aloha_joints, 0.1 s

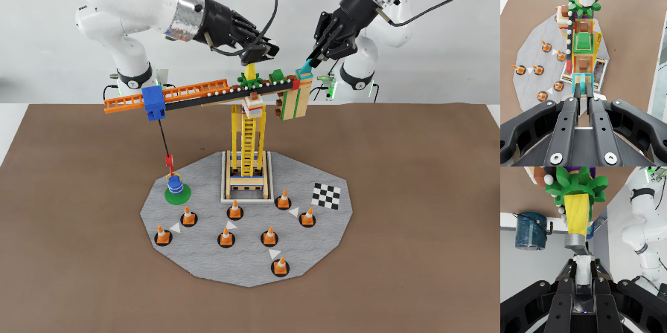R joints 19 -5 5 -103 61 103 88, 437 27 451, -21 84 -50, -97 -24 1, 18. L joints -45 -32 14 -127 -20 121 52, 411 129 402, 16 -55 -82, -96 -28 0, 10. Camera 1055 -45 890, -59 4 -81, 3 100 3
[-0.786, -0.553, 0.249, -2.216, -0.348, 2.104, 0.913, 0.11, 0.332, -0.091, 0.079, -1.804, 1.068, 1.806, 1.541, 0.20]

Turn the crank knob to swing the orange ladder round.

[-0.795, -0.535, 0.258, -2.200, -0.358, 2.100, 0.941, 0.11, 0.332, -0.091, 0.079, -1.804, 1.068, 1.806, 1.541, 0.09]
